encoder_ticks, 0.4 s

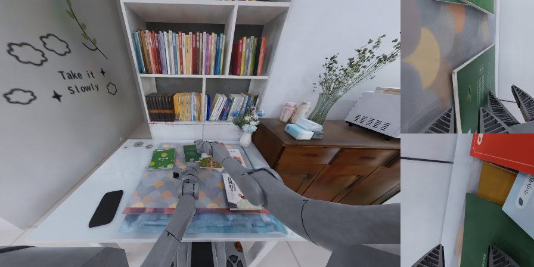R joints -30 8 -20 -42 97 -3 -23, 673 42 43, 79 32 -52, -48 -19 -85, 49. L joints 79 -3 28 -101 -82 -27 28, 475 63 39, 92 0 -40, 40 1 92, 25. Base. Camera -121 24 610, 87 -2 -49, -1 -100 2
1701,2139,1820,1574,3147,2019,1788,49,2944,2016,2367,904,1120,1739,2368,25,0,0,2048

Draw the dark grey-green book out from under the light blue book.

1705,2140,1820,1579,3149,2015,1781,50,2936,2010,2367,926,1116,1733,2359,25,0,0,2048
